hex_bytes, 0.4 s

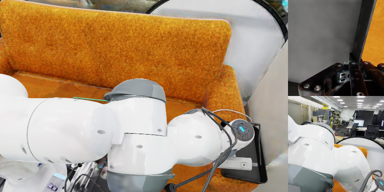R 350 875 374, 15 96 25, -98 12 15, 4. Camera 1065, 0 79 61, 100 0 0

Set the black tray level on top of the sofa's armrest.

80D82B844800800800FED
